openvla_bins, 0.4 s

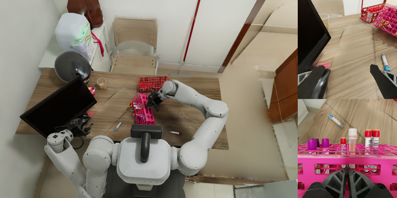R -21 59 1280, -63 49 60, -22 -86 47, 1. L -403 147 1190, 36 -36 86, 90 39 -21, 82. Camera 1263, 1 -49 -87

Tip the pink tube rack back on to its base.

143 143 134 121 102 185 1 128 128 128 128 128 128 255
